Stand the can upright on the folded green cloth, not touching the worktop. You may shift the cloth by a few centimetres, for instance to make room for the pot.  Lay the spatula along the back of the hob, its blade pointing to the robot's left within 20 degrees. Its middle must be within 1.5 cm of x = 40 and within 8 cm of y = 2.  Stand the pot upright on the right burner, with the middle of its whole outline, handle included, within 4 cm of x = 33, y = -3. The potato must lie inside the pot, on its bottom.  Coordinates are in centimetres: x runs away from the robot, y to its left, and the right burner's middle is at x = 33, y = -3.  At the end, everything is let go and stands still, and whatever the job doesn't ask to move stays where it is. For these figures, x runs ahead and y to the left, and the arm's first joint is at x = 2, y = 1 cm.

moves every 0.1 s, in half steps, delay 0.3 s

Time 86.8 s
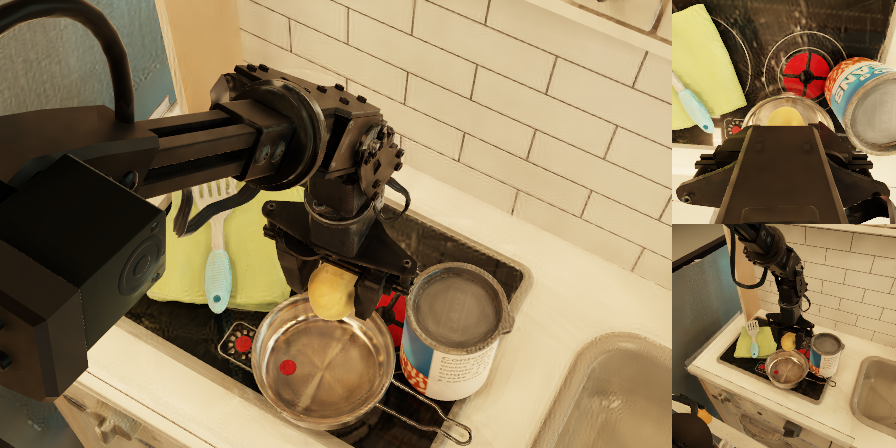C558 R502645324501600500413501550035

R498548492
R498534492
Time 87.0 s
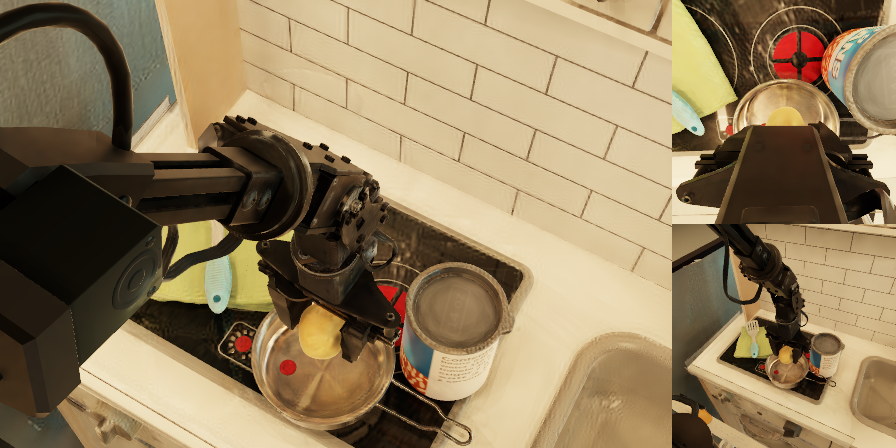C558 R501650321501600500417501556035

R498520494498502502514
R500510496498502502511
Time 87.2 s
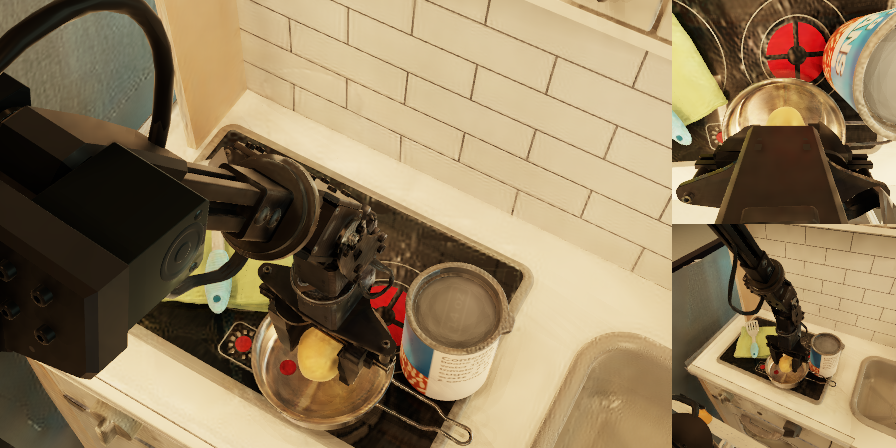C558 R501655320502600500418501557035

R500506496498502502509
R500506496
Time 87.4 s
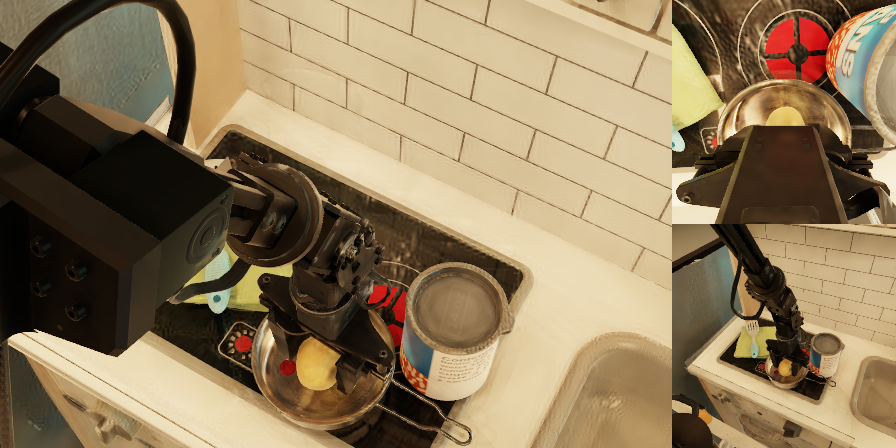C558 R500657320501600500418501557035

R502506496
R502506498
